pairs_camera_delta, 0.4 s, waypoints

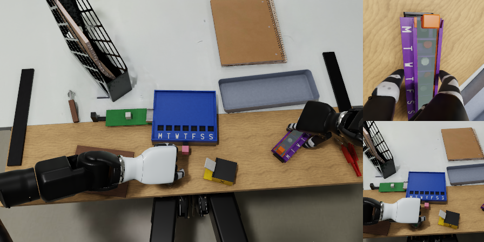R 318 42 950, -13 31 94, -70 -70 14, 50, tips 10 35 210, 15 98 204, -3 54 137, -25 64 135, -47 75 135. L -33 126 864, 26 29 92, 97 -12 -23, 65, tips 4 32 180, 14 145 185, 25 88 133, 47 95 126, 69 106 120. Camera 891, 0 -42 -91

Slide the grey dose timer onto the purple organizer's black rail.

R: position x=+0 y=+2 z=+0 rotation rx=-0.8 ry=+0.7 rz=+0.1 grip=-15 thumb thumb_x=+0 thumb_y=+0 thumb_z=+0 index index_x=+0 index_y=+1 index_z=+0 | L: position x=-4 y=+5 z=+2 rotation rx=+19.7 ry=+5.4 rz=+20.1 grip=+7 thumb thumb_x=+0 thumb_y=+0 thumb_z=+0 index index_x=+0 index_y=+0 index_z=+0 ring ring_x=+0 ring_y=+0 ring_z=+0
